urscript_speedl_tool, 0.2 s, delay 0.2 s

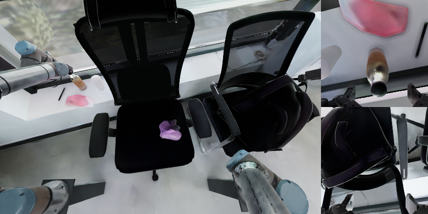R 534 349 301, 1 88 48, -100 2 -2, 88. L -698 725 672, -3 94 34, -100 0 -8, 88. Camera 950, 0 88 47, 100 0 0

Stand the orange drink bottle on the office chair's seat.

speedl(in_tool([0.000, 0.000, 0.000, 0.00, 0.00, 0.00]), a=5) # right
rq_move(0) # right
speedl(in_tool([-0.027, -0.007, 0.036, -0.02, 0.01, 0.01]), a=5) # left
rq_move(76) # left
